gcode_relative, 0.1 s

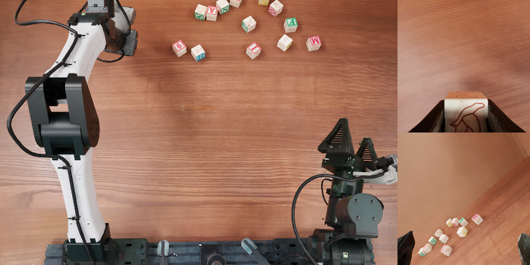R 238 -301 209, 96 -29 1, -22 -75 -63, 91. L 558 228 53, 40 -12 -91, -23 -97 2, 29. Camera 29 16 876, 31 1 -95, 0 -100 -1

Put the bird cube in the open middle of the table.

T2 G91 G1 X-10.9 Y-10.5 Z3.9 A0.0 B-0.2 C-0.7 S18.4
